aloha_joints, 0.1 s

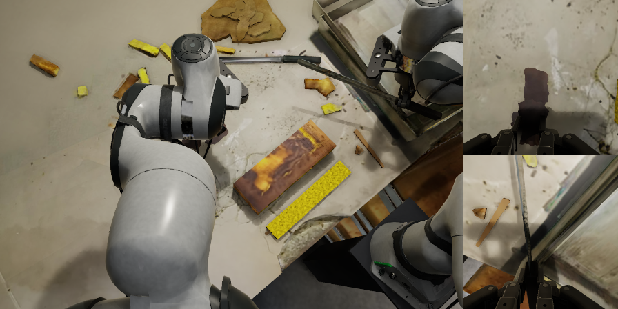R joints 42 -37 -75 -151 -55 112 -21, 280 -539 136, -25 -15 -96, 51 -86 0, 17. L joints -32 36 -6 -95 5 131 48, 551 -105 98, 1 -1 -100, -100 -4 0, 25. Camera 233 58 943, 24 -19 -95, -61 -79 0
[-0.553, 0.625, -0.101, -1.656, 0.086, 2.286, 0.835, 0.28, 0.735, -0.641, -1.303, -2.628, -0.967, 1.957, -0.372, 0.19]

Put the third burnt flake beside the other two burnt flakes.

[-0.531, 0.793, -0.087, -1.410, 0.092, 2.191, 0.878, 0.27, 0.735, -0.641, -1.303, -2.628, -0.967, 1.957, -0.372, 0.00]
